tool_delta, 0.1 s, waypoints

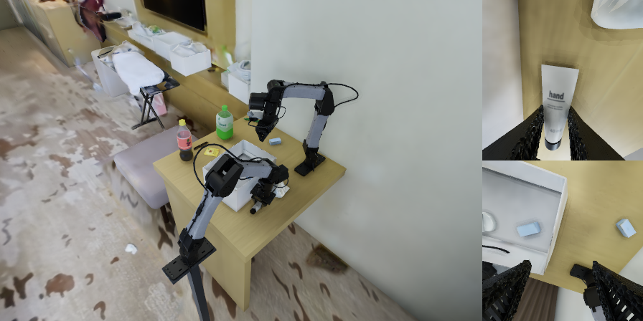R 117 820 1084, -10 99 -1, 46 5 89, 86. L 83 1022 816, -16 98 9, 84 18 -52, 33. Camera 1040, 0 67 74, 100 0 0

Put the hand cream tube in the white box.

R500500500501500499501 L500494453499501499493
